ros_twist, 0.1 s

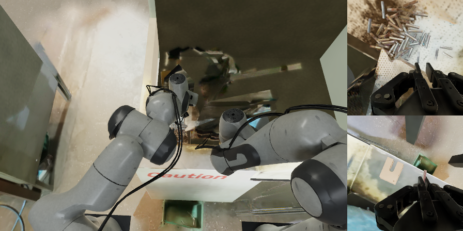R 299 -176 252, -20 -12 -97, -46 89 -2, 5. L 627 34 68, 1 -6 -100, 85 53 -3, 18. Camera -6 34 1321, 44 3 -90, 5 -100 -1

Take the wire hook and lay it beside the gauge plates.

right_twist: {linear: {x: 0.000, y: 0.000, z: 0.000}, angular: {x: 0.00, y: 0.00, z: 0.00}}
right_gripper: {position: 0.022}
left_twist: {linear: {x: -0.005, y: 0.008, z: -0.040}, angular: {x: 0.00, y: 0.00, z: 0.00}}
left_gripper: {position: 0.018}
